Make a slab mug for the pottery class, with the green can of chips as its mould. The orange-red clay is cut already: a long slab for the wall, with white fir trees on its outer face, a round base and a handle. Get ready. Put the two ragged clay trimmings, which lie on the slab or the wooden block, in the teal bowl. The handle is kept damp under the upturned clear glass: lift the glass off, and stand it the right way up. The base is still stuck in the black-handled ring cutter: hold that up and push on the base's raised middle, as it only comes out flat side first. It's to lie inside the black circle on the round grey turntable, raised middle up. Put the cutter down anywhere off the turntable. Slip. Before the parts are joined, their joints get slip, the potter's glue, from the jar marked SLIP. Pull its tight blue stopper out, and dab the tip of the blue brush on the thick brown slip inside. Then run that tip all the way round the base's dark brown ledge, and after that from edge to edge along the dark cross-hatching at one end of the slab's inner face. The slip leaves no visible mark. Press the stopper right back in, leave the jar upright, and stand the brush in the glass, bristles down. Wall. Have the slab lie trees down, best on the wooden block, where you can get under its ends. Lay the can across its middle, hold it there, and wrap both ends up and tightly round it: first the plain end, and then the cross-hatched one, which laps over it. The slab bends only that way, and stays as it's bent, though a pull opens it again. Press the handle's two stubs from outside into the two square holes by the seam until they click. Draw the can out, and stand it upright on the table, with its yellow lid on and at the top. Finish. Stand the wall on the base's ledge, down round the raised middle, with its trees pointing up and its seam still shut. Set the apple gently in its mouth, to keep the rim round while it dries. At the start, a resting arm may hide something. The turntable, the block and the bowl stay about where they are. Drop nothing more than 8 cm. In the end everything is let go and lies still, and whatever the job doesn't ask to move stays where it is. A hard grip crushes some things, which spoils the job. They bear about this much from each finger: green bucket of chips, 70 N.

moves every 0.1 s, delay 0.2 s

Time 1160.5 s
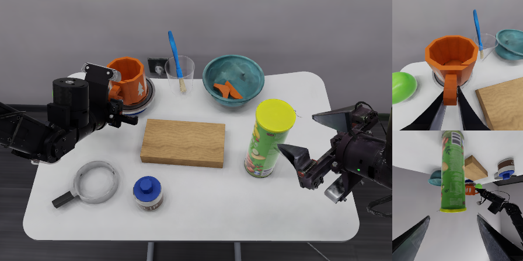C558 R542624329444552564424498435087 L453656368529553580594499467014

L502487508505500498490
L502487508505500498490
L502486508505500498490
L502486508505500498490
L502487508505500498490
L502487508505500498490
L502486508505500498490
L502486508505500498490
L502487508505500498490
L502487508505500498490
L502486508505500498490
L502486508505500498490
L502487508505500498490
L502487508505500498490
L502486508505500498490
L502486508505500498490
L502487508505500498490
L502487508505500498490
L502486508505500498490
L502486508505500498490
L502487508505500498490
L502487508505500498490
L502487508505500498490
L502486508505500498490
L502487509506500498490
L503488509507500497490
L503489510507501497490
L503491510507501497490
L504492509507501498490
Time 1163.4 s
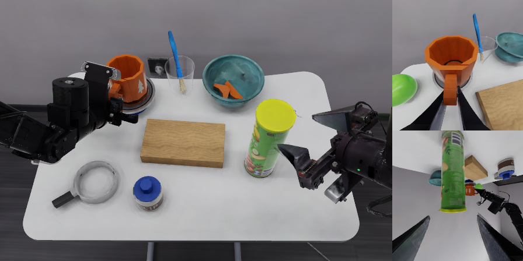C558 R542624329444552564424498435087 L453656369529550581594499467014

L504490509507501498490
L502489508506500498490
L502490506505500498490
L502490506504500499490
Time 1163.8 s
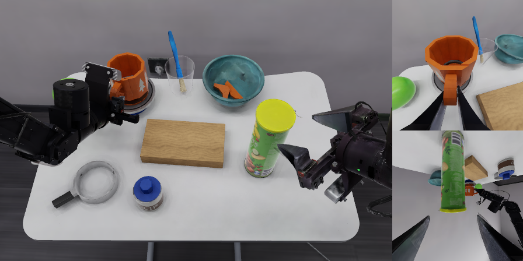C558 R542624329444552564424498435087 L453656370530547583594499466014

L501491505504500499490
L501491505503500499490
L501491505503500499490
L501491505503500499490
L501491505504500499490
L502491505504500499490
L501491504503500499490
L501492504
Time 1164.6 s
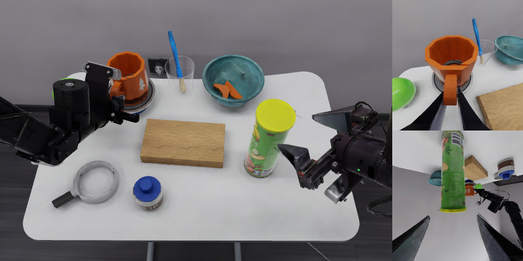C558 R542624329444552564424498435087 L453656370530546583594499466014

L501493504
L501493504
L501493503
L501493503
L501493503
L501494503
L501494503
L501493503
L501493503
L501493503
L501493503
L501494503
L501494503
L501495502
L501495502
L501495502
L501496502
L500497501
L500498501
L500500500
L499502498
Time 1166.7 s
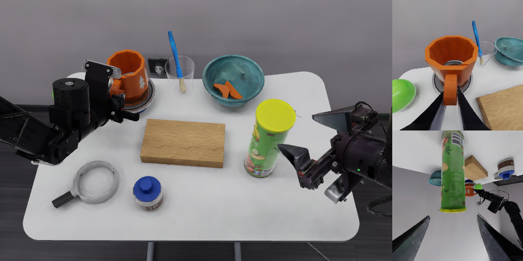C558 R542624329444552564424498435087 L453655371530545584594499466015

L499505497
L499506498
L499505498
L499505499
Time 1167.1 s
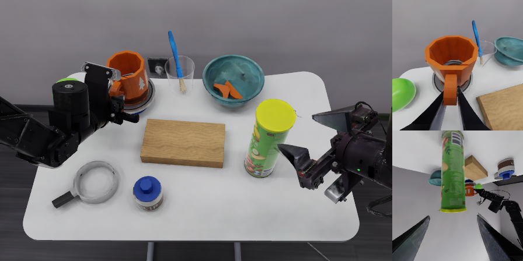C558 R542624329444552564424498435087 L453656370530545584594499466015

L500505500
L500505500
L500505500
L500505500
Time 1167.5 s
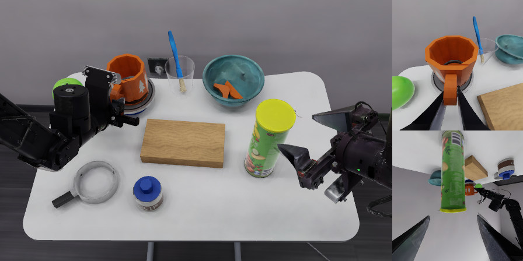C558 R542624329444552564424498435087 L453658370530545584594499466015

L500505500
L500505500
L500505500
L500505500
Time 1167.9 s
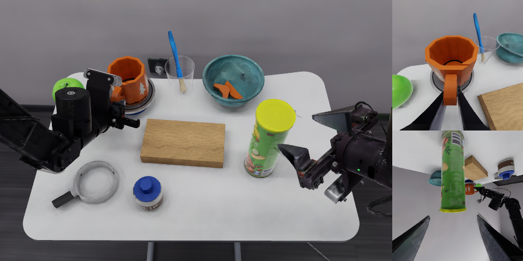C558 R542624329444552564424498435087 L453660370530545584594499467015

L500505500
L500504500
L500504499
L500504499
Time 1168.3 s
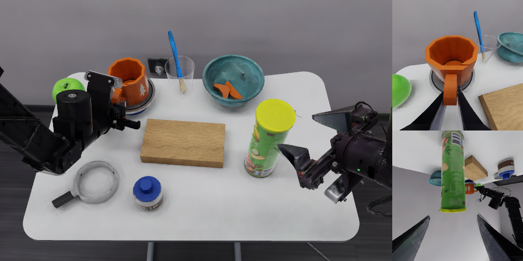C558 R542624329444552564424498435087 L453661370530544585594499467015

L500504499
L500504498
L500504498
L500504498
L500504498
L500504498
L500504498
L500504498
